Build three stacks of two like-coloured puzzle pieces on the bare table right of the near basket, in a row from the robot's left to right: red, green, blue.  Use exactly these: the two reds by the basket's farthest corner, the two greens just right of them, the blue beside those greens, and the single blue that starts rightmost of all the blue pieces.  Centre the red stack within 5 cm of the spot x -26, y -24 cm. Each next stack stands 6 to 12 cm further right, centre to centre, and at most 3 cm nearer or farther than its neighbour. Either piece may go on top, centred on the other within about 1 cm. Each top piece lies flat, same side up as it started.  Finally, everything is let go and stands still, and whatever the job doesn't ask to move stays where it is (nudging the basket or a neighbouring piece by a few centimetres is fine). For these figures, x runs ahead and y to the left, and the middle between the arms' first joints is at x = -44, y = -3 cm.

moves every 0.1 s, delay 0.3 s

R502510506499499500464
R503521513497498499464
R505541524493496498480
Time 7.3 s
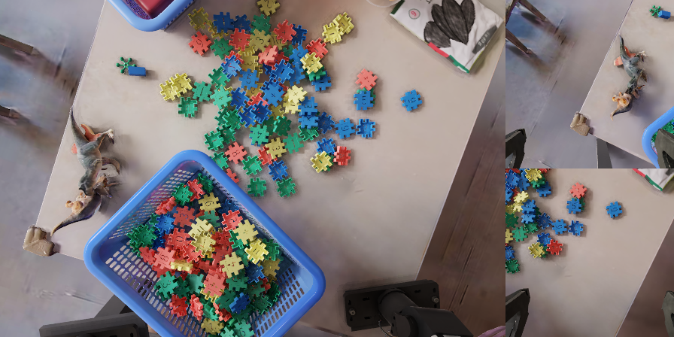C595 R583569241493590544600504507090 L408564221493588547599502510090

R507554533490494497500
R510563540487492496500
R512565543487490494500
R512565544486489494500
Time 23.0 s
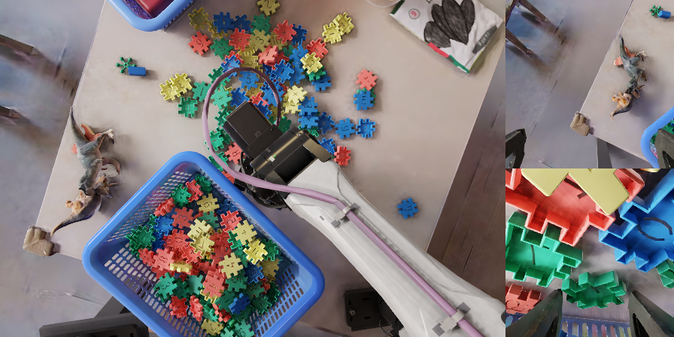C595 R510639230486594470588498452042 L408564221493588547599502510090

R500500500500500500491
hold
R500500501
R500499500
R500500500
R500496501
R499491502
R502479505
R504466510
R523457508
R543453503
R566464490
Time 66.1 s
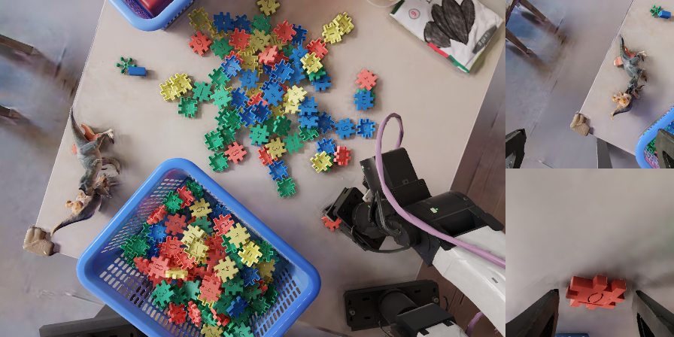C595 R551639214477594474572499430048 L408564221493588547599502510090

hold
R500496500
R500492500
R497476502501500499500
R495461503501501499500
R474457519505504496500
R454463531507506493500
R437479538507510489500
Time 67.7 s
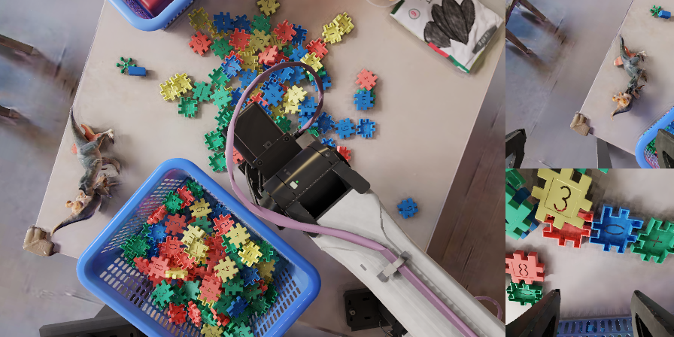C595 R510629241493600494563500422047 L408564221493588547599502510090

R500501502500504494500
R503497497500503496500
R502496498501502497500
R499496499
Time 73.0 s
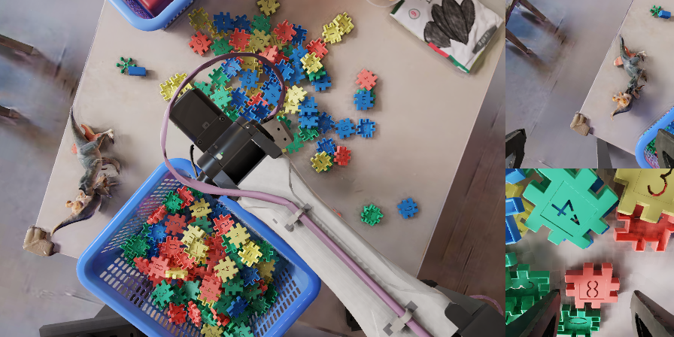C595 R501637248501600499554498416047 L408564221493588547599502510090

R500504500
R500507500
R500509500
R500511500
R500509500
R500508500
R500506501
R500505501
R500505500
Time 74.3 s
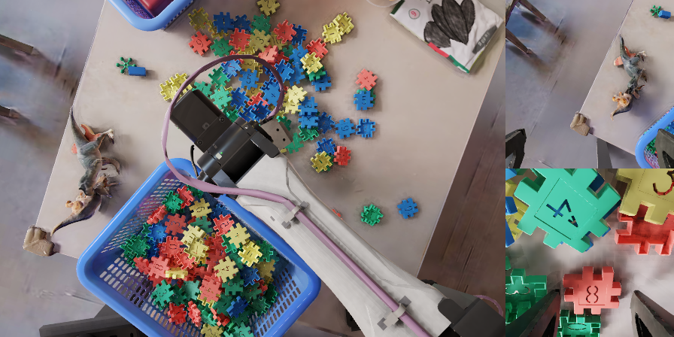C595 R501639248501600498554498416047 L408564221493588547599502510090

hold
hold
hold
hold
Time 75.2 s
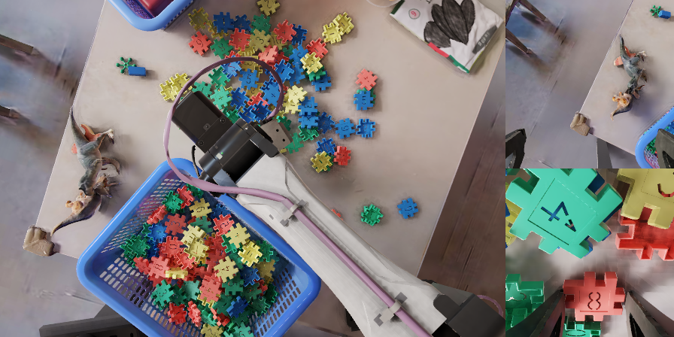C595 R501640247501600499554498416039 L408564221493588547599502510090

R500499500500500500493
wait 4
R500495501
R499491501
R499478501
R499465501
R514456491
R531452479501498501490
R551462465501497500490
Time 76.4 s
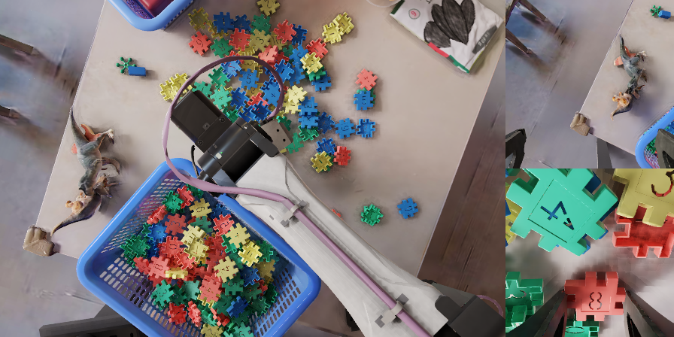C595 R501638247502600498554497416037 L408564221493588547599502510090

R560473460501495501490
R562488461502493502490
R560497466503493503490
R556499468505492504490
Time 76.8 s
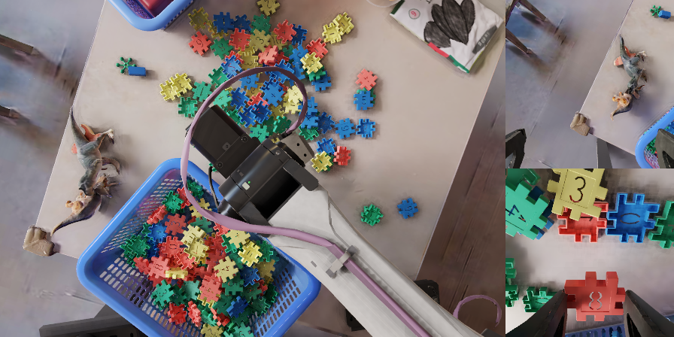C595 R511628238503600496555495417037 L408564221493588547599502510090

R553498470506491505490
R547501474506492505490
R542506479505493505490
R529512487505494504490
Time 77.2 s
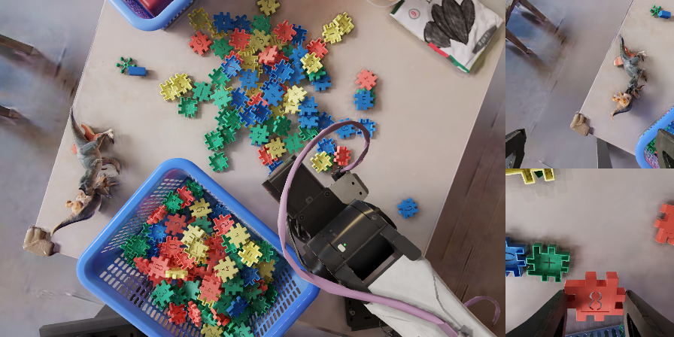C595 R534628222505600494559492420037 L408564221493588547599502510090

R519515493504495503490
R506509502505496503490
R500503507505497503504
R497498510505498504490
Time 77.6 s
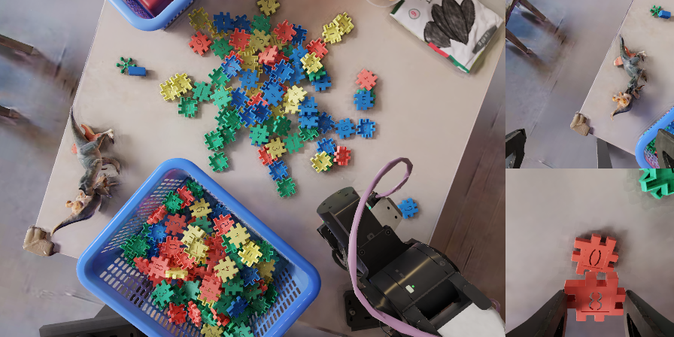C595 R549632211504600495563494423037 L408564221493588547599502510090

R498497509505499503493
R499496507504500502493
R499496505503500502493
R500497504
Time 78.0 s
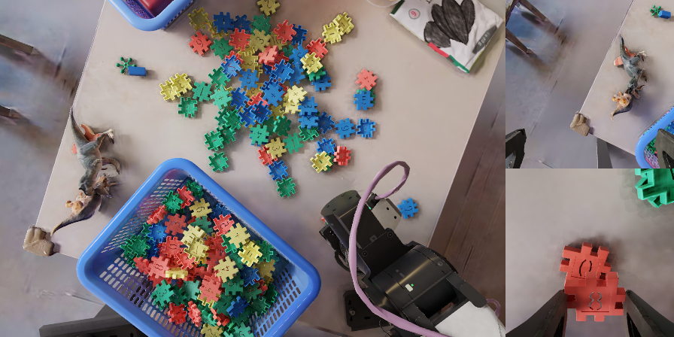C595 R550634211503600496565495424037 L408564221493588547599502510090

R500499503
hold
hold
hold
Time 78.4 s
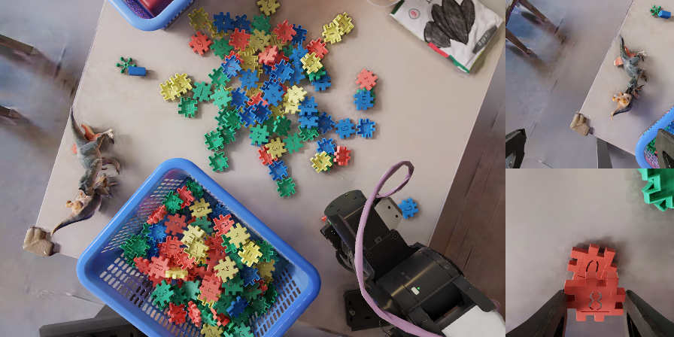C595 R549633212501600498565498424037 L408564221493588547599502510090

hold
R501505501
R502511503
R502514503
R501516502
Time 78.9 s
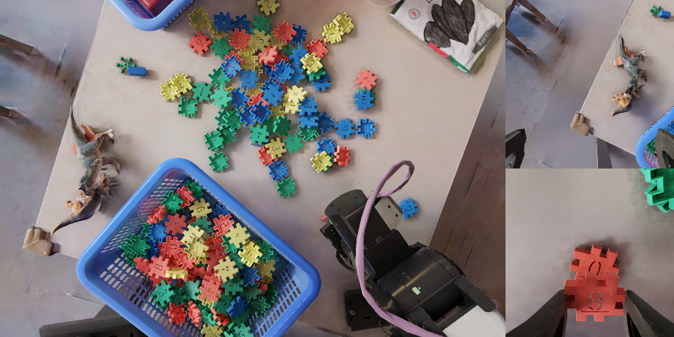C595 R549633213500600499565499424037 L408564221493588547599502510090

R499513502
R499511502
R499508502
R500505501
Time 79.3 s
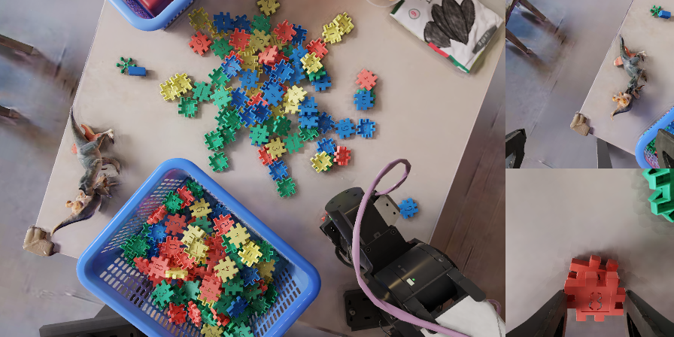C595 R550636213500600499565499424037 L408564221493588547599502510090

R500504500
R500503499
R501503499
R501503499
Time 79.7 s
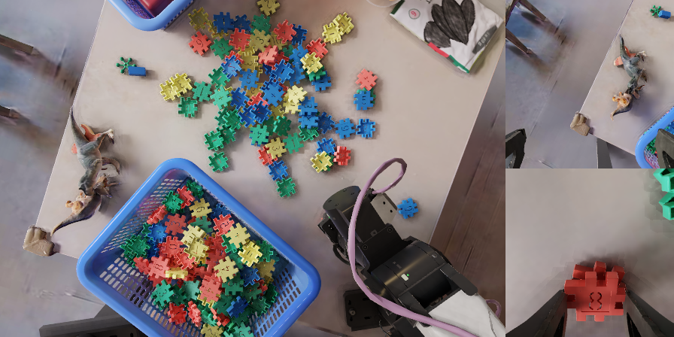C595 R550638214500600500565500424037 L408564221493588547599502510090

R501503499
hold
hold
hold
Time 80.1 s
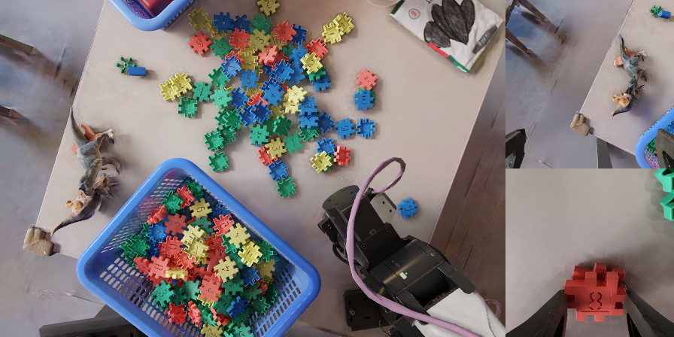C595 R550638213500600499565499424037 L408564221493588547599502510090

R500501500500500500517
R500501500500500500517
R500501500500500500512
hold
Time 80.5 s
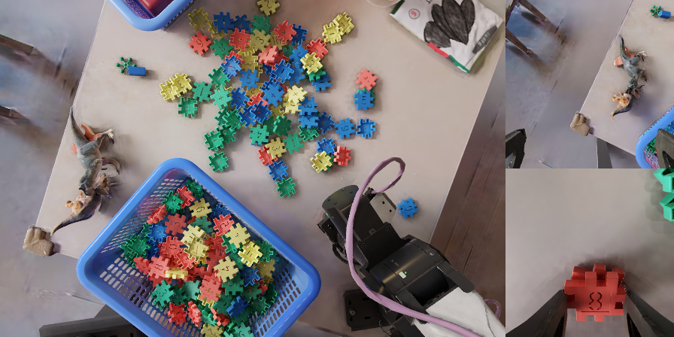C595 R550638213500600499565499424039 L408564221493588547599502510090

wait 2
R500495500
R500491501
R499477501500495500500
R497463502500490500500
R486459513501476501500
R478464519500464500500
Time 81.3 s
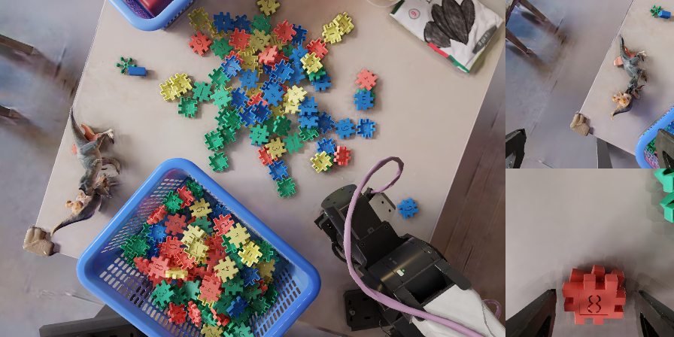C595 R550639213501600498565498424053 L408564221493588547599502510090

R475480520499455498500
R475492518498450497500
R476499517498447497500
R475498520499446498500
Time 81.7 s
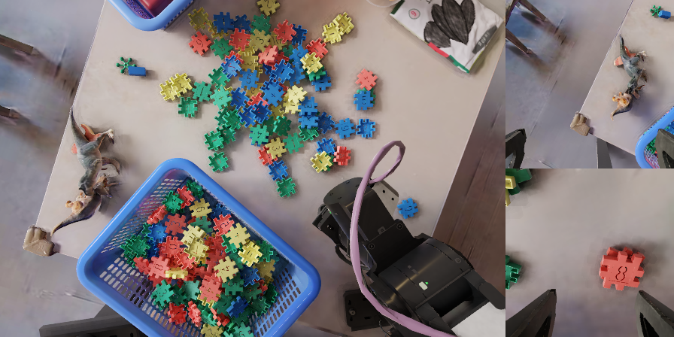C595 R545628219499600502580502440053 L408564221493588547599502510090

R472498524500445499500
R470498525500445500500
R467500527500445500500
R464502529500446500500
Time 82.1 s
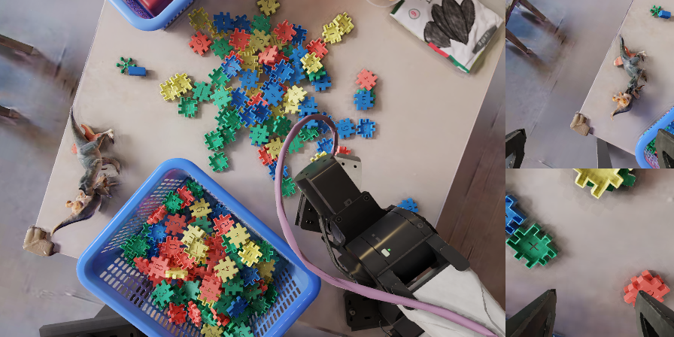C595 R536628227500600499600499491053 L408564221493588547599502510090

R466505526500458500500
R470508522499471500500
R481505511499483500500
R490502504499490500500
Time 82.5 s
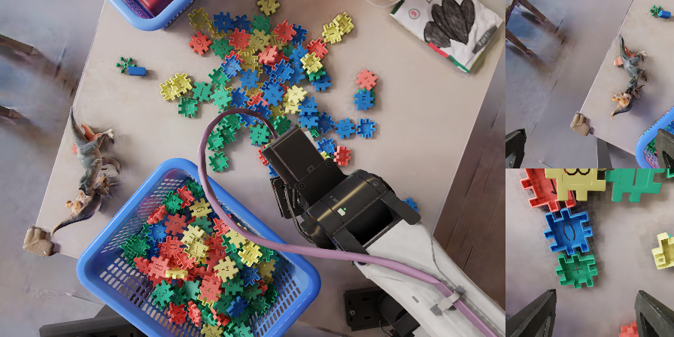C595 R528630235500600500594500534053 L408564221493588547599502510090

R495498499499494500500
R495497499500497500500
R495497499
R494497499
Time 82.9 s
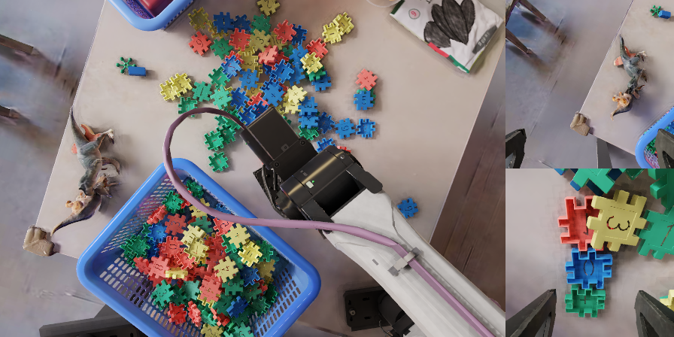C595 R523632239500600499586500550053 L408564221493588547599502510090

R495497499
R496498500
hold
hold
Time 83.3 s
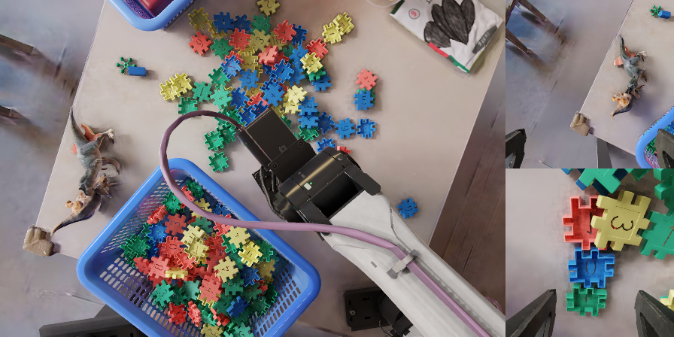C595 R522632239501600500586500552053 L408564221493588547599502510090

hold
hold
hold
hold
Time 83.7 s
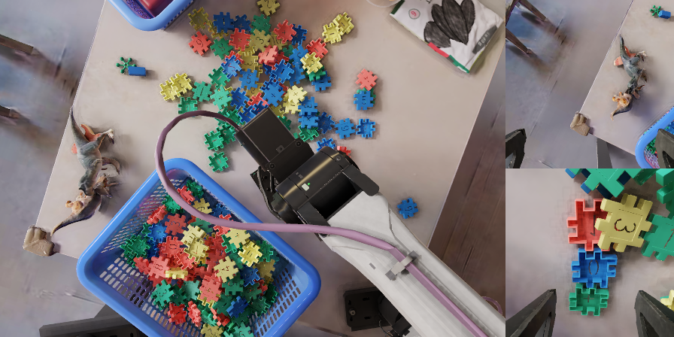C595 R522631239501600500585500552053 L408564221493588547599502510090

R499506500
R499512499
R499517499
R500519499
R501519499
R500517500
R500514500
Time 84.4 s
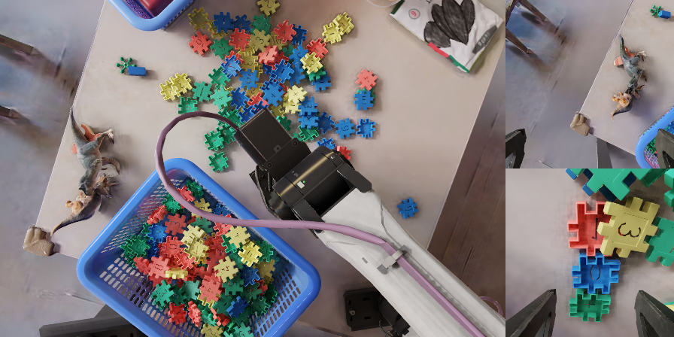C595 R521634239501600499585500552053 L408564221493588547599502510090

R500512500
R501509499
R501507499
R501506498
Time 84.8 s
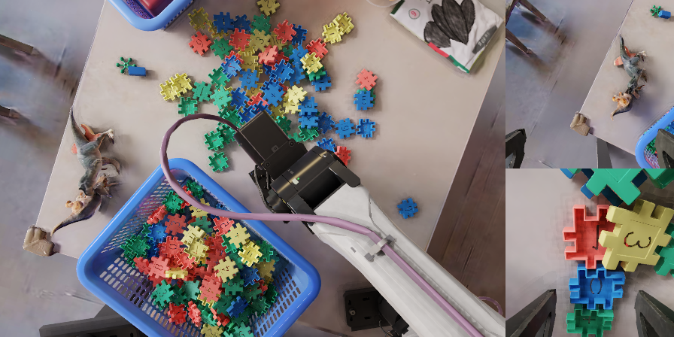C595 R521638239501600499585500552053 L408564221493588547599502510090

R502506498
R502506498
R502505498
R500502500
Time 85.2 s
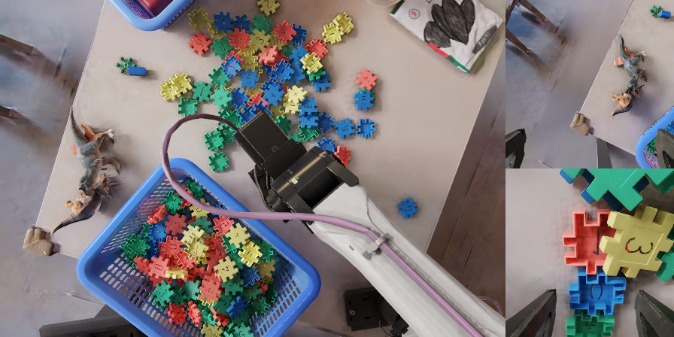C595 R521638239501600500585500552053 L408564221493588547599502510090

R500501500
hold
hold
hold
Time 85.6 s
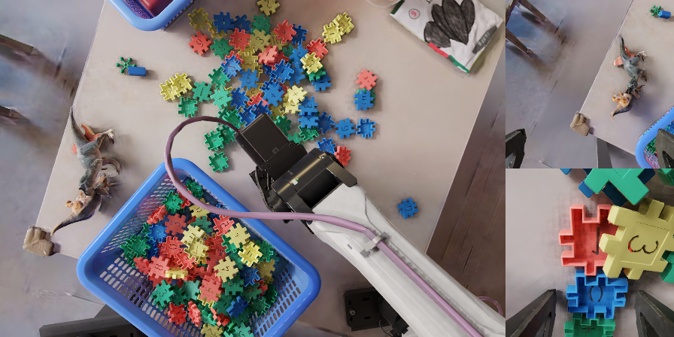C595 R522640239501600499585500552053 L408564221493588547599502510090

R501500500499500500477
R501500500499500500477
R501500500500500500487
R501500500500500500493
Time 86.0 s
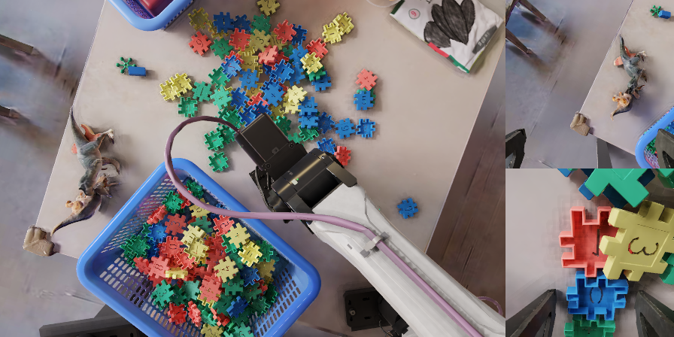C595 R522640239501600500585500552048 L408564221493588547599502510090

R501500500500500500493
R501500500500500500493
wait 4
R500496500
R499492501
R500478501
R500464501
R517453496
R534446492
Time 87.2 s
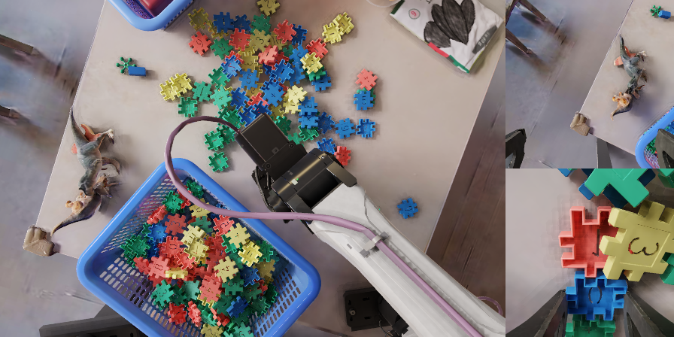C595 R522640239501600499585500552037 L408564221493588547599502510090

R557457484
R572475478
R577492474
R575498476499496499490
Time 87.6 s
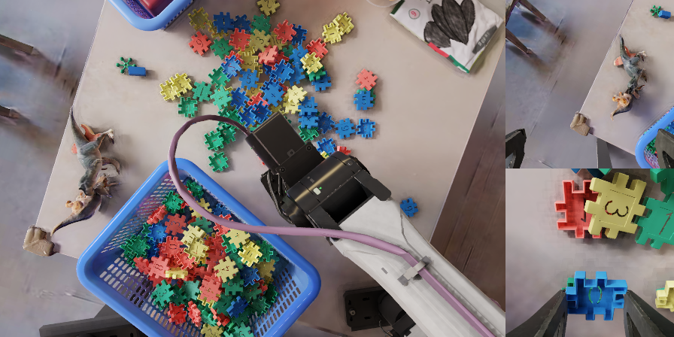C595 R527630237500600500586500552037 L408564221493588547599502510090

R571496480502495501490
R570495484504494502504
R569495484505493502500
R569497485504492501490
